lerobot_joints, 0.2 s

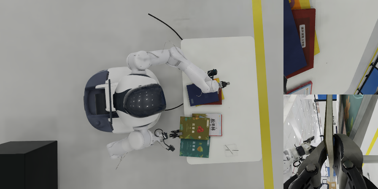R joints -140 -67 88 -107 15 -32 -3, 314 -259 38, 99 12 1, 1 2 -100, 7. L joints 37 -80 -32 -68 -101 32 70, 614 99 114, 58 10 -81, 79 14 59, 125. Camera 2 -28 2010, 1 4 -100, 100 -3 1
{"right_j1.pos": -139.7, "right_j2.pos": -67.4, "right_j3.pos": 88.5, "right_j4.pos": -107.0, "right_j5.pos": 14.6, "right_j6.pos": -32.3, "right_j7.pos": -2.9, "right_grip.pos": 5, "left_j1.pos": 36.5, "left_j2.pos": -79.8, "left_j3.pos": -31.8, "left_j4.pos": -67.7, "left_j5.pos": -100.9, "left_j6.pos": 31.7, "left_j7.pos": 69.6, "left_grip.pos": 99}

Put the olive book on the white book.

{"right_j1.pos": -137.2, "right_j2.pos": -65.5, "right_j3.pos": 89.3, "right_j4.pos": -112.5, "right_j5.pos": 16.2, "right_j6.pos": -23.1, "right_j7.pos": -3.2, "right_grip.pos": 0, "left_j1.pos": 36.5, "left_j2.pos": -79.8, "left_j3.pos": -31.8, "left_j4.pos": -67.7, "left_j5.pos": -100.9, "left_j6.pos": 31.7, "left_j7.pos": 69.6, "left_grip.pos": 100}
